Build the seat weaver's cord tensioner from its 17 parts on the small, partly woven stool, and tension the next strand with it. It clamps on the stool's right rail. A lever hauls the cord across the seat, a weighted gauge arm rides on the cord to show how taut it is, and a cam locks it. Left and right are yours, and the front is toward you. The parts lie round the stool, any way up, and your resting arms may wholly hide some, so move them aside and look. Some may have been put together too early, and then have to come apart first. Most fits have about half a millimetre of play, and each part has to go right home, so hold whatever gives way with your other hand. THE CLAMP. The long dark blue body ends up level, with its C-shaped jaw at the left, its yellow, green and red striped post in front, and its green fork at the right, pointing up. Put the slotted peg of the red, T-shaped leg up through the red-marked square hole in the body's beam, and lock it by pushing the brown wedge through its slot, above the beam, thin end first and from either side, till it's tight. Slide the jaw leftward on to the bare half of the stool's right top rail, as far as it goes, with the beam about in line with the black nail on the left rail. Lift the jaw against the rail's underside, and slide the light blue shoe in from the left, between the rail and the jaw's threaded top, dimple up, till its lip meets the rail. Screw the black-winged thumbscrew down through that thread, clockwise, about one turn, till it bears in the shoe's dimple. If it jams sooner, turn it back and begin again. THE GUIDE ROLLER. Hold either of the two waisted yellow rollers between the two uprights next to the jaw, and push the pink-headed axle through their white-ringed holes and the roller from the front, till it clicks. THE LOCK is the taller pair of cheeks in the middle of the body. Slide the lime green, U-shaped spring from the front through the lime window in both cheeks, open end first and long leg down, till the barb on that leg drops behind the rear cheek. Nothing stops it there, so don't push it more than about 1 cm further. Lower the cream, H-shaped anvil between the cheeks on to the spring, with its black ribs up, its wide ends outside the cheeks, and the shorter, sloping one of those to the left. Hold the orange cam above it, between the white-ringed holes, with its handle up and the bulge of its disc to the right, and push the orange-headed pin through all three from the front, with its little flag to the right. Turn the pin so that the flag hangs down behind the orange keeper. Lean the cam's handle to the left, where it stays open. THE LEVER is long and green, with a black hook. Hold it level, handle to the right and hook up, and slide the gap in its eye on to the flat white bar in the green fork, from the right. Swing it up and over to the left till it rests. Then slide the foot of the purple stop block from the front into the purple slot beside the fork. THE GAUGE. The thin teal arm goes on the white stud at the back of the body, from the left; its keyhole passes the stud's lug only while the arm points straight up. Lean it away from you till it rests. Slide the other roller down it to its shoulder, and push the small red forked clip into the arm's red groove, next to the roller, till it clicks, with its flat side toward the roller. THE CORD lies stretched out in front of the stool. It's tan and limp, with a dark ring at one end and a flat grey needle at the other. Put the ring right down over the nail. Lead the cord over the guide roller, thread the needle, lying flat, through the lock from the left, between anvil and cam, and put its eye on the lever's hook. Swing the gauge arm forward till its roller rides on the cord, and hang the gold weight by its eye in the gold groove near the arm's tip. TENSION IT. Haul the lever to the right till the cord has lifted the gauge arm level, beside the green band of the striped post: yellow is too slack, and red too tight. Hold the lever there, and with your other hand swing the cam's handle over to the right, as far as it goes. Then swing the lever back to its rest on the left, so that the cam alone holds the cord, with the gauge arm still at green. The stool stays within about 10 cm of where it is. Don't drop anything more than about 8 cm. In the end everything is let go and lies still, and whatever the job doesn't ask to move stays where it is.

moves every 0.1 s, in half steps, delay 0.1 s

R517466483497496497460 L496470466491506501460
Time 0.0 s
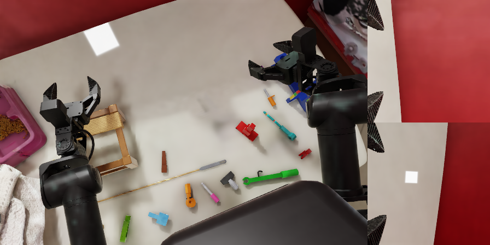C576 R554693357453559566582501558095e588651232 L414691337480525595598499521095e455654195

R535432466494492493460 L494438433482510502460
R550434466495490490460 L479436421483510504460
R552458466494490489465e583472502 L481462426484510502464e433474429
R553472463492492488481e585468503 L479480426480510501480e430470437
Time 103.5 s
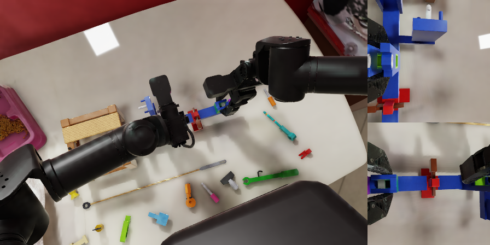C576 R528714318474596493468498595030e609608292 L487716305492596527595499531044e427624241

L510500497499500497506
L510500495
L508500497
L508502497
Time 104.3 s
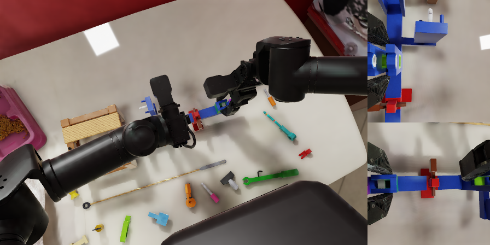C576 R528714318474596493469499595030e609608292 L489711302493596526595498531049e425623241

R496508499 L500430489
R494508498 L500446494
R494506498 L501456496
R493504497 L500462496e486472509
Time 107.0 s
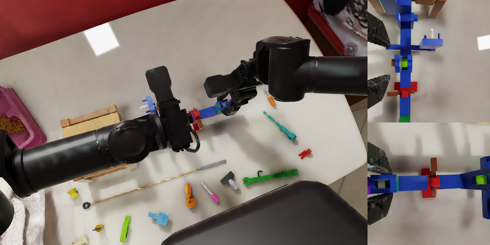C576 R529715318475596493469499595030e609608292 L490690298494596527596498529047e417609244

R493504497 L483468472505536498485
R493504497 L481488471505536498494e460456476
R493504497 L479504466503536499500e463462473
R493504497 L475506465504538500500
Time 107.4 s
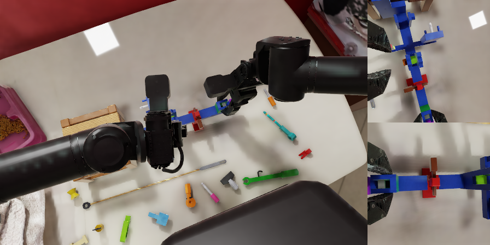C576 R529715318475596493469499595030e609608292 L489686292505595530600494503031e410602240

R493504495 L475510465505536498500
R493504495 L476514463503536499500
R493504497 L477516461503536499500
R493504497 L476516463503536497500
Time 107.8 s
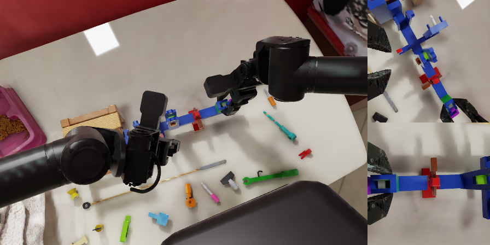C576 R529715318475596493469499595030e609608292 L485688283517594530595492471031e403597232

R493504497 L475518460503536499500
R493504497 L475518460503536499500
R493504497 L477520459503536497500
R493504495 L475520458503536497500
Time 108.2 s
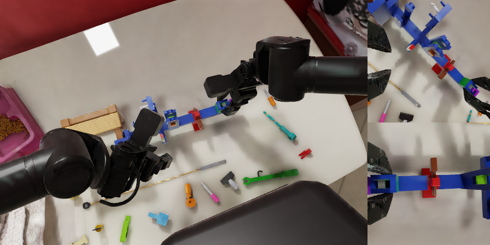C576 R529715318475596493469499595030e609608292 L482692275527592527584491446031e399594225

R493504495 L476522456503536499500
R493504497 L475522458503536499500e485502456
R493504497 L478522457503536497500e484504453
R493504497 L479522453503534497500
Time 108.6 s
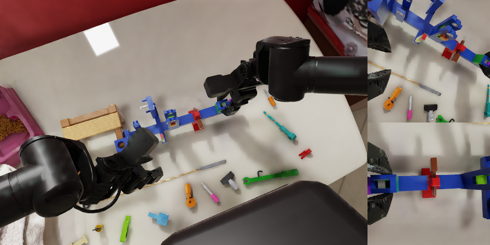C576 R529715318475596493469499595030e609608292 L478696269535591522567492427031e396594218

R493504497 L481524450501536498500
R493504495 L479524453501536496500
R493504495 L478524457503534497500
R493504497 L478526453503534499500
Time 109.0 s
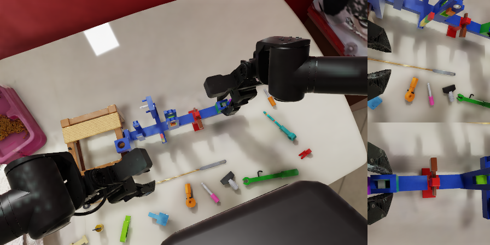C576 R529715318475596493469499595030e609608292 L475700260542590513544492411031e394593211

R493504497 L479526453503536497500
R493504497 L478526457503536497500
R493504497 L474528456501534498500
R493504495 L478528457501534498500
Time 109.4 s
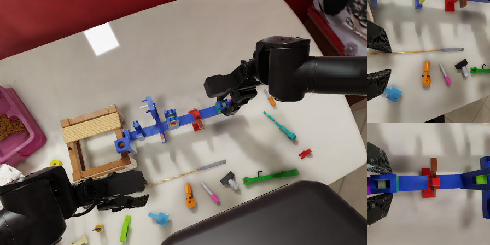C576 R529715318475596493469499595030e609608292 L471705251547588504518495402031e393592205

R493504495 L478532457503534499500
R493504497 L478532457503536497500e501512485
R493504497 L481534456503536497500e503516493
R493504495 L484536459503532499500
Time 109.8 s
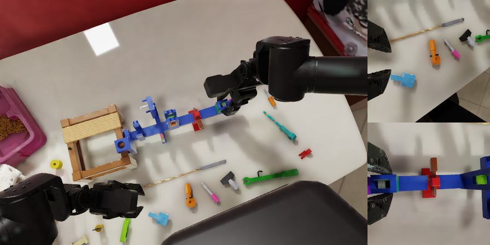C576 R529715318475596493469499595030e609608292 L468710243548587493490498401031e393593203

R493504497 L492526471500520500500
R493504497 L496526481498512499500
R493504495 L501526485501510498500
R493504497 L501526485500508500500
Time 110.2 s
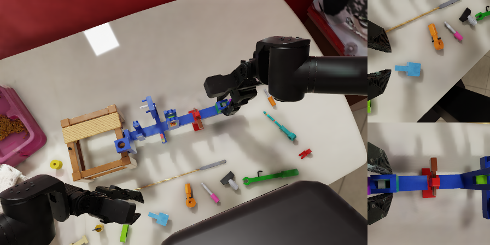C576 R529715318475596493469499595030e609608292 L467715238548587487476499403031e393595205

R493504497 L501522485500506500500
R493504495 L502518490500506500500
R493504497 L500518489500506500500
R493504497 L502516490
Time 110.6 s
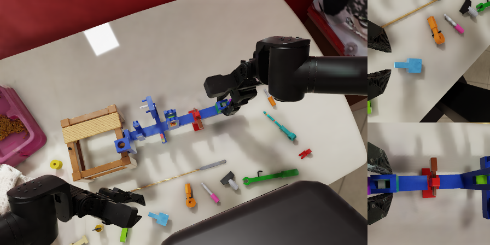C576 R529715318475596493469499595030e609608292 L467720236547587485470500405031e394597208

R493504495 L502516490500504500500
R493504497 L502514490500506500500
R493504497 L500510494
R493504495 L500506496
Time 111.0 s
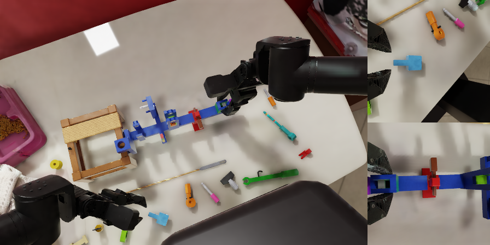C576 R529715318475596493469499595030e609608292 L468722234547587484467500405031e395599210

R493504497
R493504497
R493504495
R493504495
R493504497
R493504497
R493504495
R493504495
R493504497
R493504497
R493504495
R493504495 L508518497
R493504497 L516538493499500497500
R493504497 L517538489
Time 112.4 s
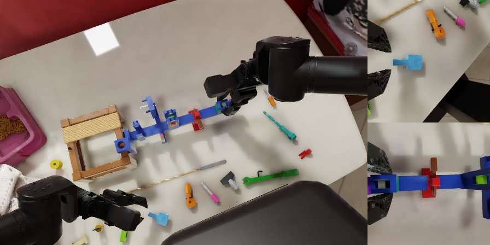C576 R529715318475596493469499595030e609608292 L469725234547587484467500405031e396600211

R493504495 L514532492
R493504495 L513526494
R493504497 L512524496
R493504497 L507514498
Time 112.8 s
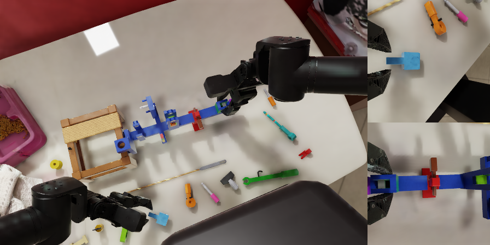C576 R529715318475596493469499595030e609608292 L472731232548586483467500406031e398605215

R493504497 L502504501
R493504495 L499500502500498500469
R493504495 L499500504500498500469
R493504497 L499500504500498500478
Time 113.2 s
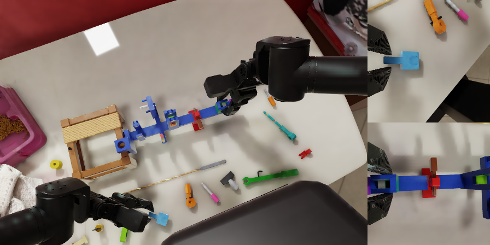C576 R529715318475596493469499595030e609608292 L473732232548586483467499405013e399606215

R493504497 L499500504500500500488
R493504495 L499500502500500500488
R493504495 L500500500500500500488
R493504497 L500480500
R493504497 L500460500
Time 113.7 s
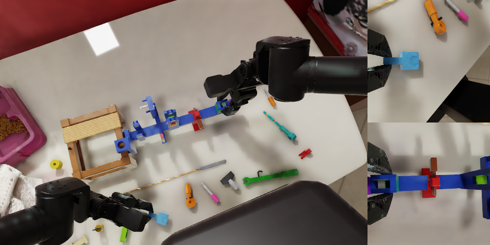C576 R529715318475596493469499595030e609608292 L472731232548586483468499405013e398605215

R493504495 L500450504
R493504495 L500450504502500501490
R493504497 L501470503
R493504497 L502488501
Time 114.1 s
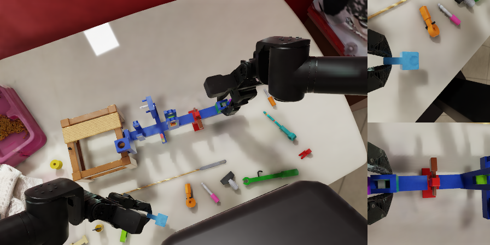C576 R529715318475596493469499595030e609608292 L473722232548586484468500405013e395600210

R493504495
R493504495
R493504497
R493504497
R493504495
R493504495
R493504497
R493504497
R493504495
R493504495
R493504497
R493504497 L494454504500496500490
R493504497 L490408509500494500490
R493504495 L483390528503490499490
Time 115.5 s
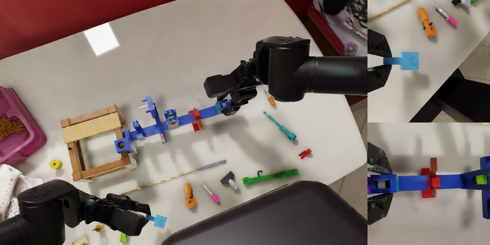C576 R529715318475596493469499595030e609608292 L471716231548586483469498405013e394597206

R493504495 L476390536504486500490
R493504497 L461396545504484500490
R493504497 L457400550504482500490
R493504495 L444412562504478500490
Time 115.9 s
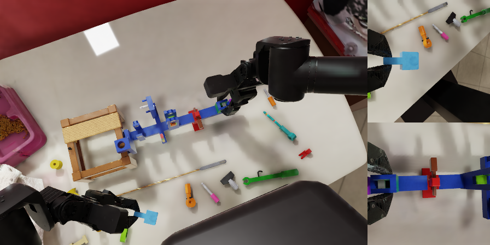C576 R529715318475596493469499595030e609608292 L464693238550586488479498402013e392588188

R493504495 L436420565504476500490
R493504497 L435444563504478500490
R493504497 L440466556504480500490
R493504495 L442474550502482501490
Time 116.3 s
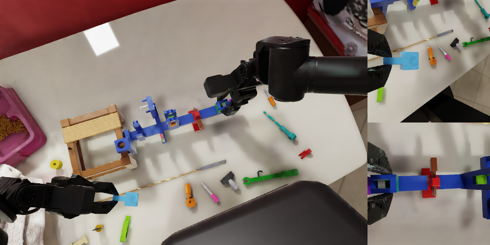C576 R529715318475596493469499595030e609608292 L453681249552586497494500400013e393585179

R493504495 L464484533502490501490
R493504497 L460496536504488501490
R493504497 L451504543503484499490
R493504495 L441506552502480501490
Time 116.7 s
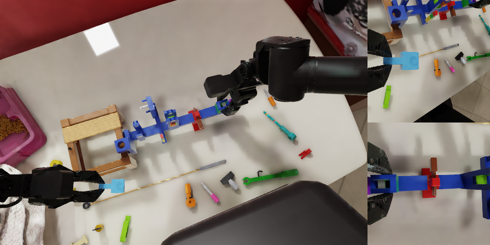C576 R529715318475596493469499595030e609608292 L445679255552585502503501400013e393585179

R493504495 L464504533500488500490
R493504497 L468516533500490500490
R493504497 L461530541500486500490
R493504495 L452540541500484500490
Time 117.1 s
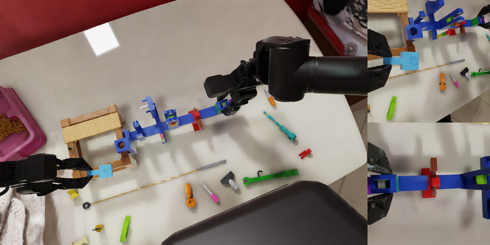C576 R529715318475596493469499595030e609608292 L437682263552585508513501401013e392584183

R493504495 L472528523500490500490
R493504497 L479538520498492499490
R493504497 L483552528498490499490
R493504495 L477562527498488499490e499526540
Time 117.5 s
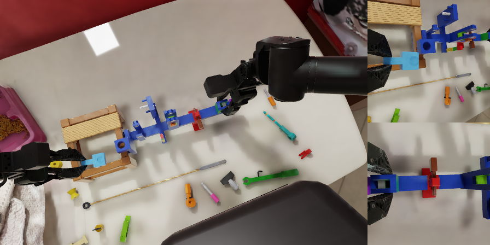C576 R529715318475596493469499595030e609608292 L431688270551585513522502402013e391585189

R493504495 L486542514498492499490e503524520
R493504497 L503540510
R493504497 L514538514500496500490
R493504497 L516536513
